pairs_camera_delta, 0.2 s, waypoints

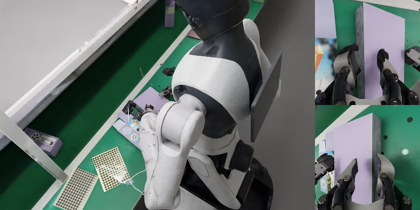R 27 -60 1355, -77 25 59, 56 -17 81, 31. L -66 26 1302, -17 -28 95, 56 -82 -14, 32. Camera 1148, 0 -56 -83

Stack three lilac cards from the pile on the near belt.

R: position x=-1 y=+3 z=-1 rotation rx=-0.1 ry=+0.1 rz=+0.0 grip=-1 | L: position x=+3 y=-2 z=+1 rotation rx=+0.0 ry=+0.1 rz=+0.0 grip=-1
